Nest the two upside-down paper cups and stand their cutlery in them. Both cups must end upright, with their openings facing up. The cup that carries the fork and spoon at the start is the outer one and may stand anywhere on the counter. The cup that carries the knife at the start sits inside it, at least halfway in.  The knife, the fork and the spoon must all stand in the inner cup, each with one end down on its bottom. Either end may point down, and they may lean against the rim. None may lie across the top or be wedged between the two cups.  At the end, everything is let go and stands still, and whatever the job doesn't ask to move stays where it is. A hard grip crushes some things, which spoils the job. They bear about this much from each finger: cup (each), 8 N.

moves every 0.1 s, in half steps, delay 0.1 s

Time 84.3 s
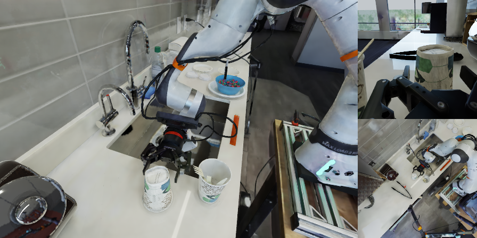C537 R490606314477504403403501523089e564498382

R484510468503502501485
R486510482503502501485
R490512494503502501488
R490512498
R491510500
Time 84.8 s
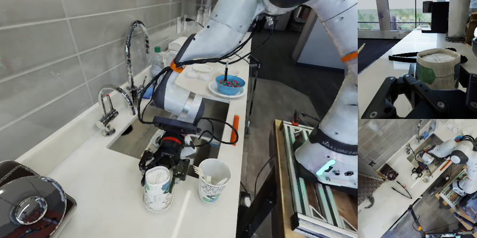C537 R489606310477504403403501523074e563498379

R490510498
R492508497
R493506499
R496504500
R496504502
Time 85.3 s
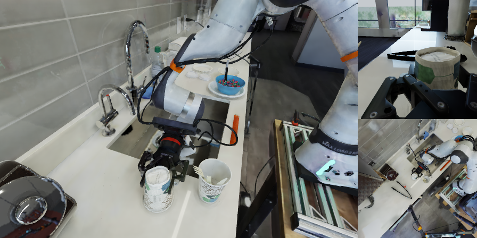C537 R488607309476506403403500524074e563498380

R496504502
R495516503
R491526505
R493528504
R496528502
